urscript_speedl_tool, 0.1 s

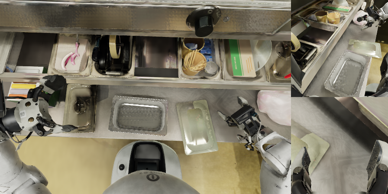R 358 612 128, -42 42 80, 76 -32 57, 93. L -185 348 81, 93 5 36, 36 0 -93, 120. Camera 762, 0 97 26, 100 0 0

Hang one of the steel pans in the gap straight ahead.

speedl(in_tool([0.019, -0.033, 0.043, 0.02, 0.18, -0.23]), a=5) # right
rq_move(60) # right
speedl(in_tool([0.000, 0.000, 0.000, 0.00, 0.00, 0.00]), a=5) # left
rq_move(0) # left
